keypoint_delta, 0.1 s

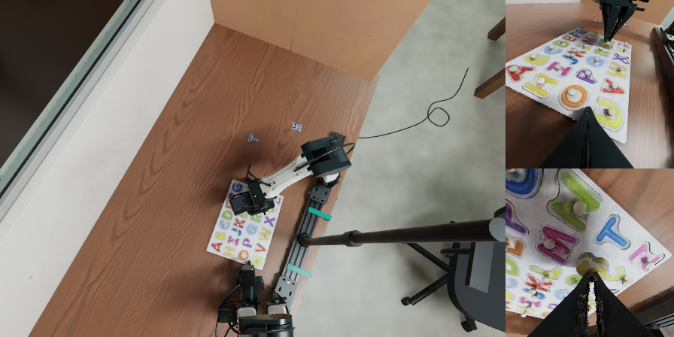R 30 1081 167, 3 100 -1, 96 -2 29, 8. L -8 1097 -47, 0 47 88, 99 -14 7, 0. Camera 1115, 0 96 29, 100 0 0

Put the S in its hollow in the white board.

R500501500508500506492501501 L500505497504525484504525484
